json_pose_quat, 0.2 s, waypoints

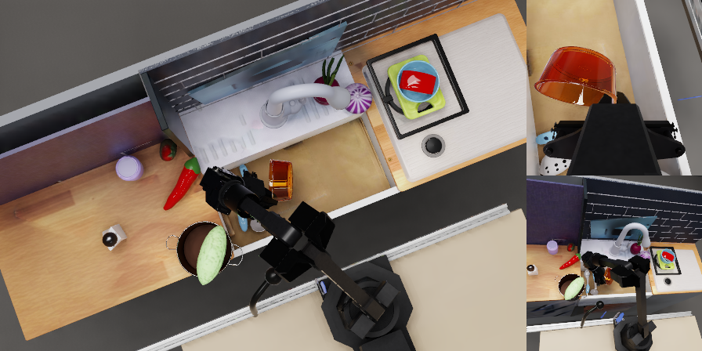R 241 92 -16, -40 -51 -76, -92 20 34, 5. Camera 189 117 1278, 8 -2 -100, -37 -93 -1
{"arm": {"position": [0.241, 0.092, -0.016], "rotation": [0.340, 0.629, -0.697, 0.060], "gripper": 0.005}}

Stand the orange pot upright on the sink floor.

{"arm": {"position": [0.244, 0.079, -0.007], "rotation": [0.244, 0.655, -0.716, 0.003], "gripper": 0.000}}
